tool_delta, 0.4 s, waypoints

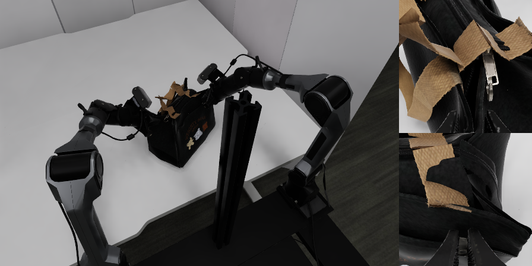R 20 759 744, -55 77 33, 53 1 85, 6. L -149 761 651, 59 66 47, 53 13 -84, 17. Camera 937, 0 79 61, 100 0 0

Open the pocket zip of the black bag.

R510445510501502499494 L498496500502499500483
